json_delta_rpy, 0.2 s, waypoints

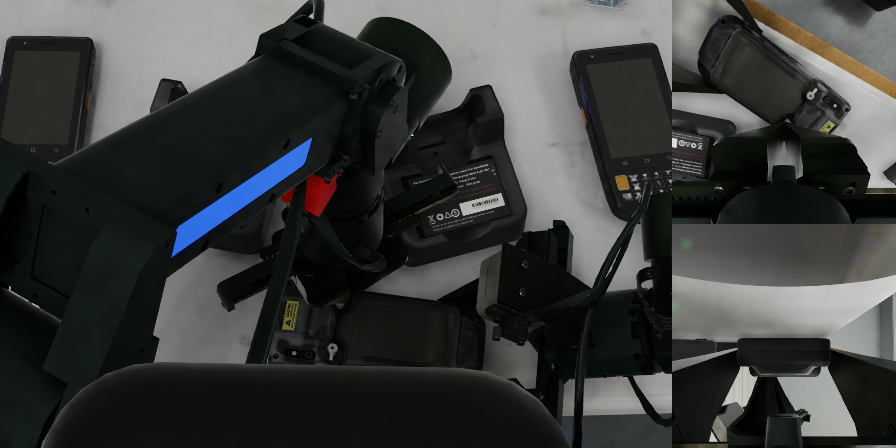R 375 -67 16, 12 89 -45, -99 13 -1, 68. L 405 10 40, 1 -2 -100, -50 87 -2, 0. Camera -9 4 849, 50 1 -87, 2 -100 0

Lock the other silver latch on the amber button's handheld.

{"right": {"position": {"x": 0.3, "y": -0.6, "z": 0.1}, "rotation": {"roll": 0.1, "pitch": -0.1, "yaw": -0.1}, "grip": 0.33}, "left": {"position": {"x": 0.0, "y": 0.0, "z": 5.0}, "rotation": {"roll": 1.1, "pitch": 0.3, "yaw": -3.7}}}
